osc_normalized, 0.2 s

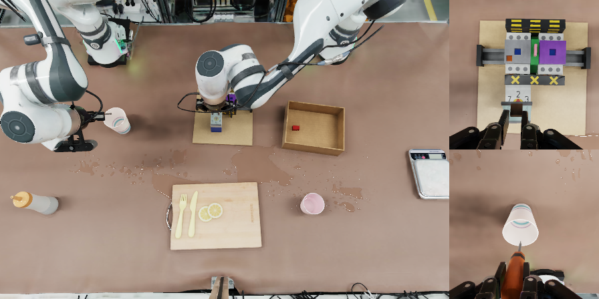R 441 -418 244, -52 -1 -86, 5 -100 -2, 22. L 381 -14 145, -13 -1 -99, 4 100 -2, 16. Camera 860 27 1056, -34 -1 -94, 0 100 -1

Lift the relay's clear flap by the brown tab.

[0.000, 0.000, 0.000, 0.000, 0.000, 0.000, 0.99, 0.092, -0.005, 0.008, 0.011, 0.130, 0.003, 1.00]
